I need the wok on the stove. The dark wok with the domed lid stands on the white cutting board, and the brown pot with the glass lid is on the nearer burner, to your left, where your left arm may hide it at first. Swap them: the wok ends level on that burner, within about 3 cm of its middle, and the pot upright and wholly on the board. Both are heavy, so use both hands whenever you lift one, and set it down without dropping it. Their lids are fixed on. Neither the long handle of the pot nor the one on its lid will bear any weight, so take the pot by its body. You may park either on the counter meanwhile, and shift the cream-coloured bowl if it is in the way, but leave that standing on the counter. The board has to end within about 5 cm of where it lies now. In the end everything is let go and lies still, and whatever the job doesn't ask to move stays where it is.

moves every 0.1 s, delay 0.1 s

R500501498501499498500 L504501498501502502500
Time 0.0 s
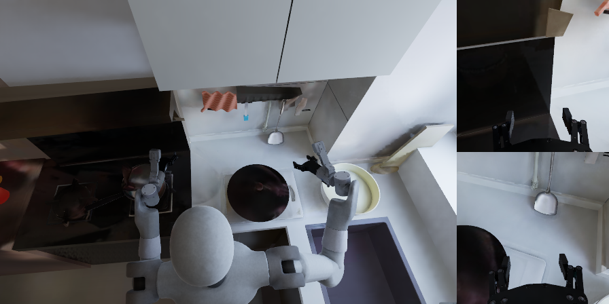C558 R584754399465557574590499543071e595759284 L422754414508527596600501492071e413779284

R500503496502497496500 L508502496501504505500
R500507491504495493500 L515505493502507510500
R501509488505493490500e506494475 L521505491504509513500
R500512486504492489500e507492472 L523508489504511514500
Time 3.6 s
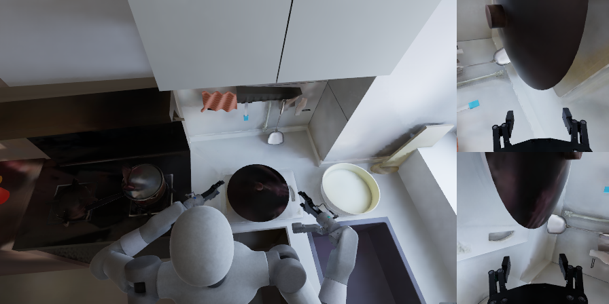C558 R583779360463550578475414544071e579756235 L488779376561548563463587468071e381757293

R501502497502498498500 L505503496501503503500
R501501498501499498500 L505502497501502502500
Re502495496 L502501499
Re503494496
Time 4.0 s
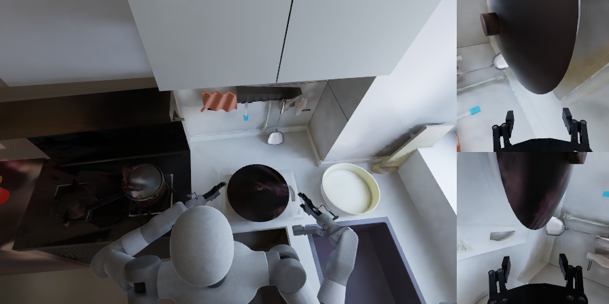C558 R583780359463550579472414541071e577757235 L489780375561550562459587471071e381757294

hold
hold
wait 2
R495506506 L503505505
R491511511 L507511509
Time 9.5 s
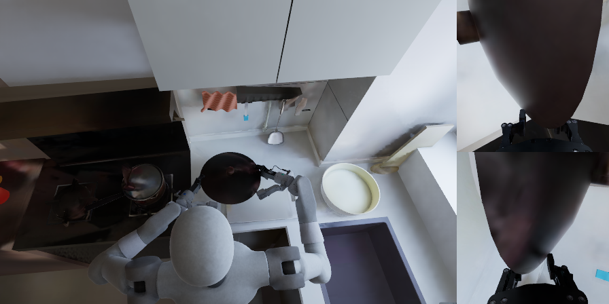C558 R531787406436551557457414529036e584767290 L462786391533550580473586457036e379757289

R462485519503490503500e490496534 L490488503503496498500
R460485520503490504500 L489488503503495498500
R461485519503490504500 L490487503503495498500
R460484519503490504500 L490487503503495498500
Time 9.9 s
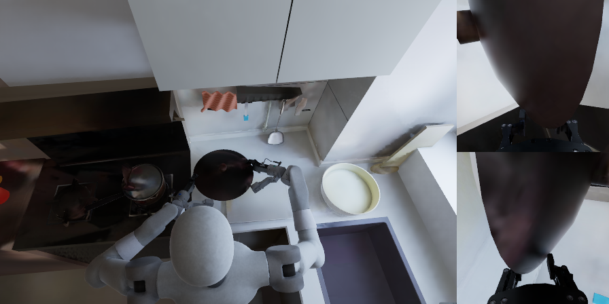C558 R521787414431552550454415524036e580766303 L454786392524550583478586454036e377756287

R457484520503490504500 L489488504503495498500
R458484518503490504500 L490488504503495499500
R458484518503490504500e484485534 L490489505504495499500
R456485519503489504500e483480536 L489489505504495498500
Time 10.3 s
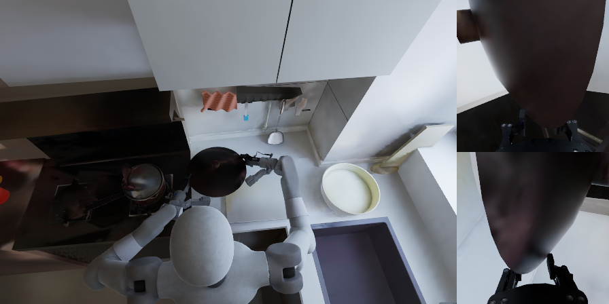C558 R510788422426552543452415519036e572763316 L446786393515550585483586452035e377756285

R458485517502490504500 L491489505503496498500
R457486517502490504500 L490490506503495499500
R454488517502489505500 L489493507504495499500
R455488516502490505500 L490494507504495499500
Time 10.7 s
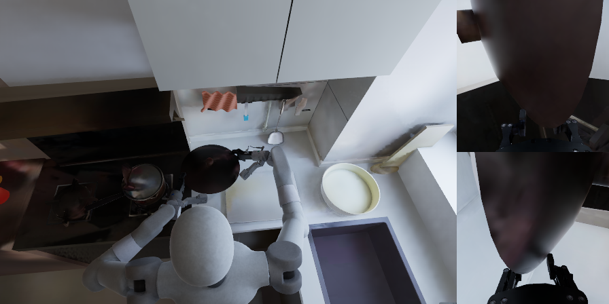C558 R500789430422552535450415514035e565755329 L438787394507550586488586451035e376756284

R461491511502492505500e478473526 L492498508504497499500
R465495508502494504500e481476521 L495502509503500499500
R474499503502496503500 L502504506503502498500
R478498500501497504500 L506502505503502498500
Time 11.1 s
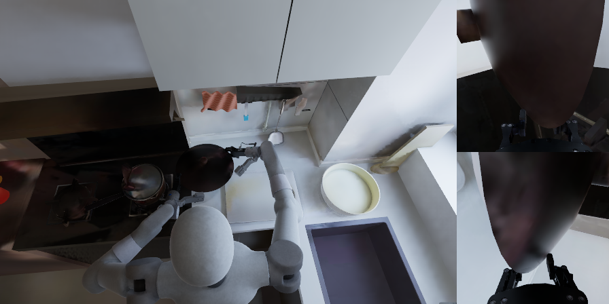C558 R491793435420551530450414511035e557746338 L432791396501550587490586450035e376756282

R482496497501497504500 L509500504503502499500
R482494497501497504500 L509498504503502499504
R482495496501497504500 L510498503503502498500
R483496495501497504500 L510499502502503498500
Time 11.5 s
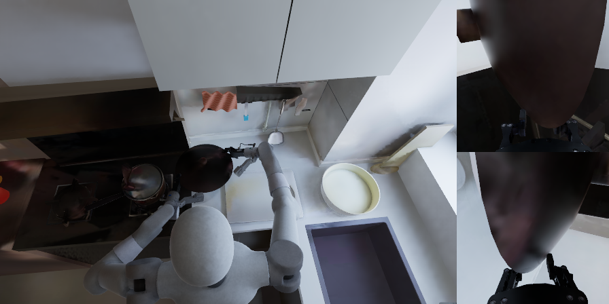C558 R490795436419550531450414510034e554745340 L431794397501549587491587452035e377758282

R486499494500497502500 L509501499501502499500
R489501493499497501500e500496502 L508502497499502499500
R490502493e501496502 L508503496
R494503494500497499500 L507502497
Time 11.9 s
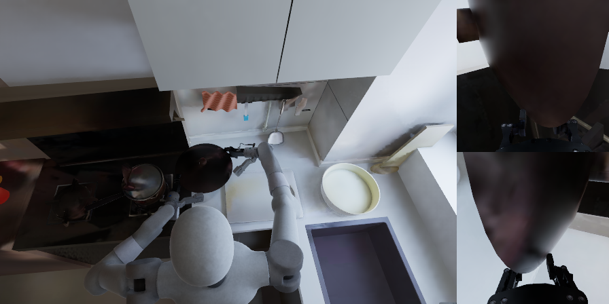C558 R490795437418549532452413510034e554744340 L431795397501549587491587452035e378758281

R496503495 L506502498499502499500
R498504496499499499500 L504502498
R499504497 L503502498499500500500
R500504498500500499500 L502503498
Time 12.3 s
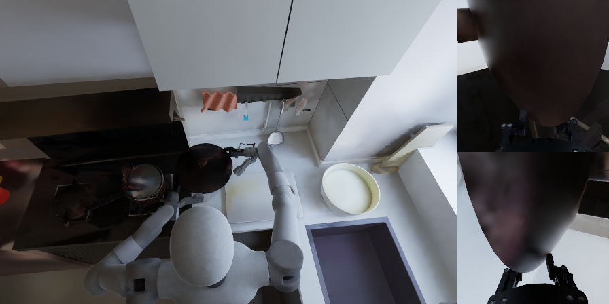C558 R490795437419549531451413509034e554743341 L431795397501549587491587451034e377758281

R500504498 L502503498
R500505497499500500504 L502503498
R500505497 L503503498
R500504497 L503503498
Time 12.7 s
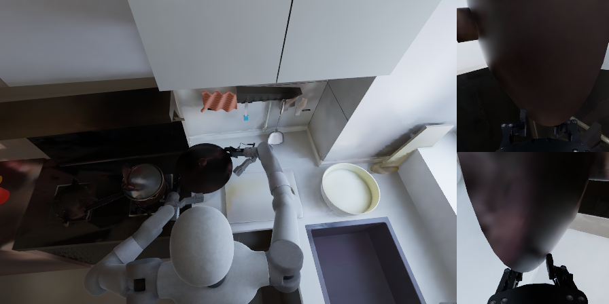C558 R490795437419549532451413509033e555743340 L431795397501549587491587451034e378758281

R499505497 L502503498
R499505497 L502503498
R499504497 L502502498
R499504497 L502502498
R499504497 L502503498
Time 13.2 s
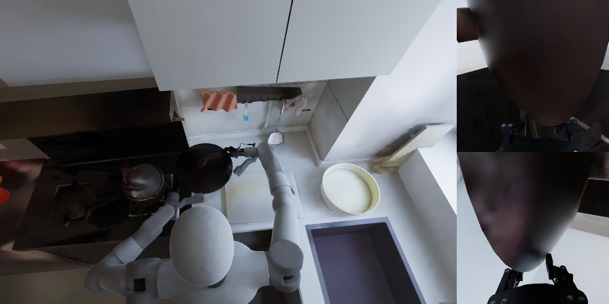C558 R490795437419549532451413510032e555743340 L431795397501549587491587451034e378758281

R499504497 L502502498
R499504497 L502502498
R499504497 L502502498
R499504497 L502502498
R501503497500499499539 L501502497499501500538
R503503497500499499539 L501501495499501500538
R509498499500500500528 L496496491500499500527
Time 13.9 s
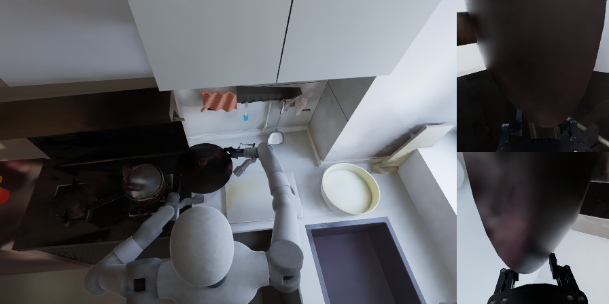C558 R490796436419550531450414509052e555743340 L432796396502550587490586450053e377758280

R515491501500501500509 L492491489501499501508
R525485502 L489486483
R531482501 L486482477
R527470496503501500500 L490468492501505502500
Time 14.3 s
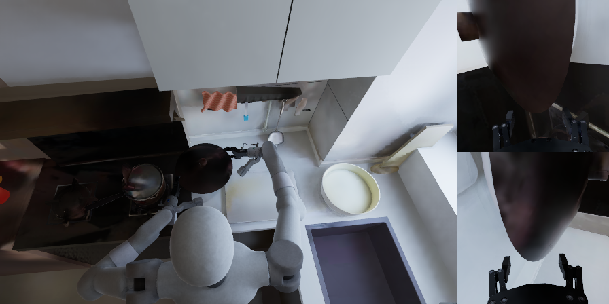C558 R496794435419551530450414510070e560744338 L430793389502550586490586450070e374754277

R518460490505500499500e543499482 L495455509502509503500
R501462482506499498500e541499480 L498442523505511504500
R491470477506499496500 L503441526504512504500
R480476475505499498500 L497447523504510504500
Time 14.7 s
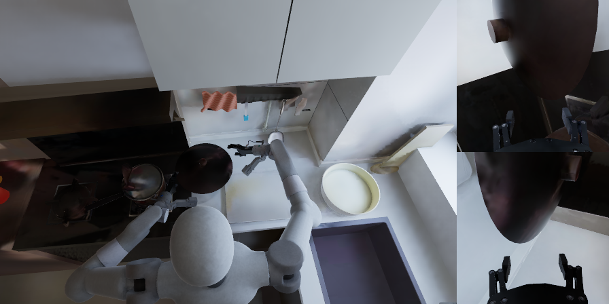C558 R500780430420551533448415505070e574744333 L431778391514551585480585452070e368745277

R478481477504500499500 L491454519505508503500
R477484478504500499500 L488461516503507503500
R486489487 L491473511502504503500
R485490487502499500500 L484476509503504502500
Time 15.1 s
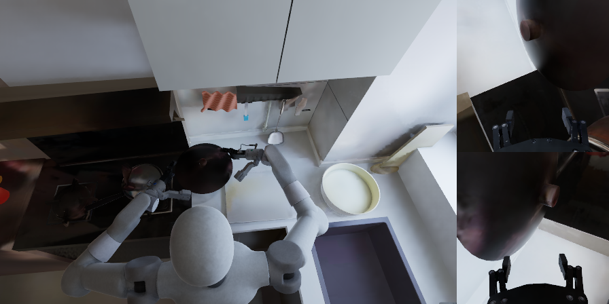C558 R491773421421551535446416500070e579746327 L430762397523549584471586458070e365739280

R479488484503500499500 L478476507503507502500
R473486479503499499500 L470471510503506504500
R482491485 L479479508502503503500
R482493487502500500500 L475482506503504502500
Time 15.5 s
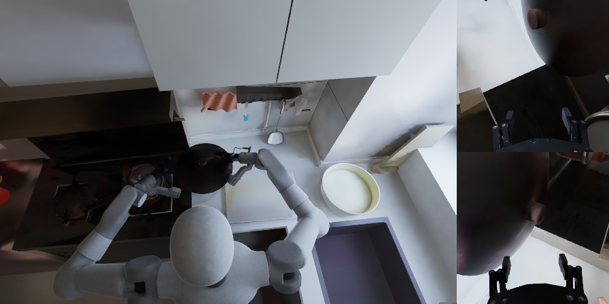C558 R482769414422551536444417497070e580747326 L423755399530549582464585462070e363732278

R476492484503500500500 L468483503502506502500
R470490479503499500500 L458483504502505503500
R481493487 L473487503502503502500
R481494488502499500500 L472491501502503502500
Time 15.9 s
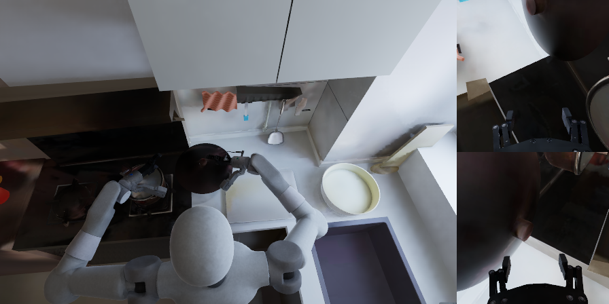C558 R474767408423551538443418495070e578749326 L412749400537548580459585467070e360726274

R478494487503500499500 L467492499502506502500
R471492483503499499500 L458492500502505503500
R481494489 L471493501501502502500
R481493490502499500500 L472496499501503502500
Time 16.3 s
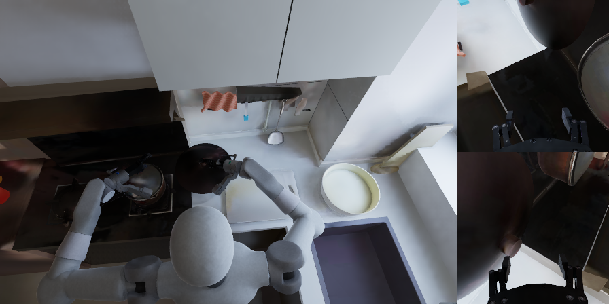C558 R465766403423551539442419492070e575751327 L401748399542548577454584472070e359722271

R477493489 L467496496502506502500
R471491485503499500500 L459496496502505502500
R481493490 L472497498
R480494490502499500500 L473498497502502501500
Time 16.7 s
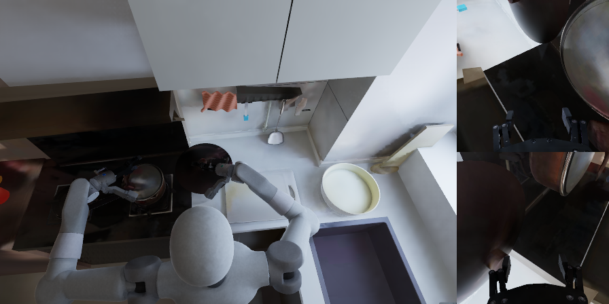C558 R457764398424551540441420490070e571752328 L389748397548549573450584477070e359721271

R475494490503500500500 L468500493502506502500
R468492486503499500500 L462503492501506503500
R478494490 L475499497502503501500
R477494491502499500500 L477501494503503501500
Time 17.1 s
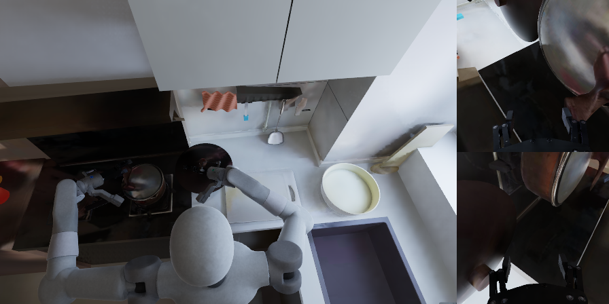C558 R447764394424551541440421487070e565754330 L378750393552550569446582482070e360722272

R473495490503500499500 L473507488502505502500
R466494486503499500500 L468511486501506501500
R477494491 L479504493502503500500
R480495492502499500500 L478503491501503502500
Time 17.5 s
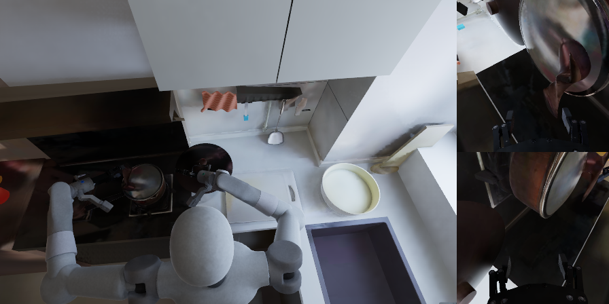C558 R437763389425551542439422484070e558754332 L369754388557549566444582488070e360723274

R479496493 L480507488501504502500
R477495491502499500500 L478506488501503502500
R482496494 L483504491502503502500
R486496495502500500500 L487502494502502501500
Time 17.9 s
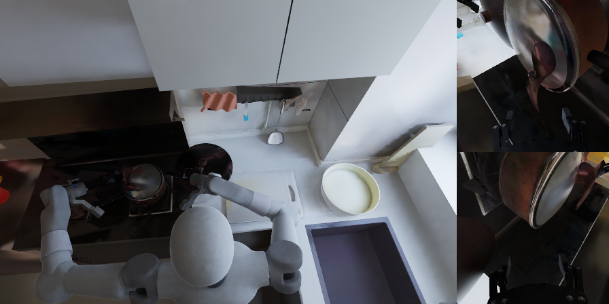C558 R429762386425550543438423482070e552755334 L362758383560550562441581492070e359719275

R491496497 L492500497
R492497498 L493500498501501501500
R493497500 L493500497
R494497499 L494499498
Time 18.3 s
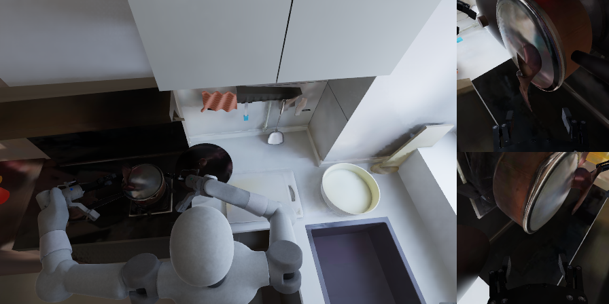C558 R425762384425550543438424481070e548755334 L359760381561550561441580493070e359719276

R495497499501500500500 L494500498501501501500
R495497499 L494500498
R495497499 L495499499
R495497499501500500500 L495500498502501501500
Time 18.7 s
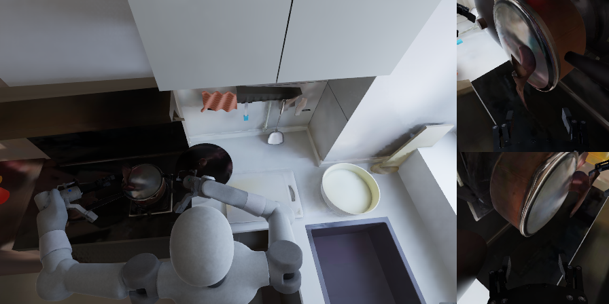C558 R423762383425550543438424481070e546755334 L357761379562551560440580494070e360719277

R496497500 L496499499
R498497501 L498497501e500494502
R500497502 L499497502e500494501
R500497502 L496497501
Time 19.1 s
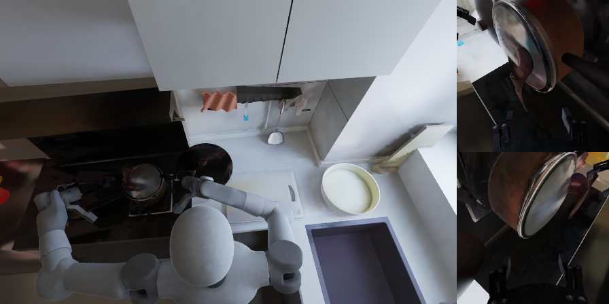C558 R422762383425550543437425480070e545754335 L357762379562550560440580495070e360718277

R500497502 L497496501
R500498502 L498496501
R500498501
hold
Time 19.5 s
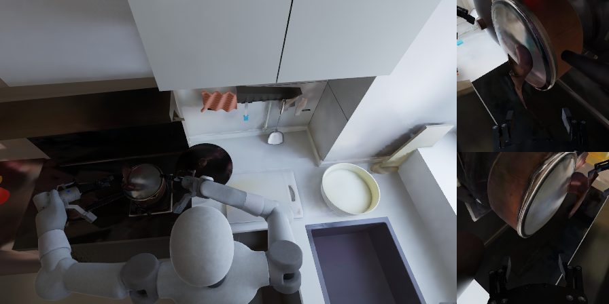C558 R422762383425550544437425480070e545754335 L356761379562550560440580495070e359718277

hold
hold
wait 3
R499501503502499501500 L502501496501497500500
R498502505503498501500 L503501493503494500500
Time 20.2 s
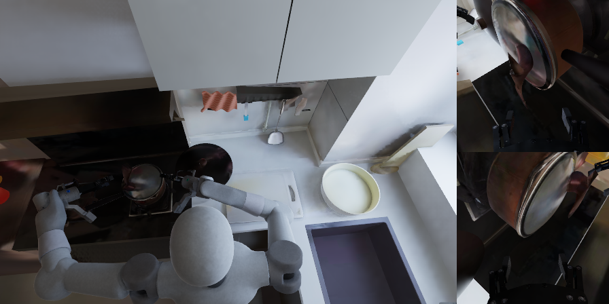C558 R422761384425549544438424479070e545754335 L356760379561549562440580496070e359717275

R499507509503497500500 L504505486504490502500
R498507511504496501500 L507506483505488502500
R498507513504496501500 L508510478503488503500
R498507513504496500500 L509509479503488502500
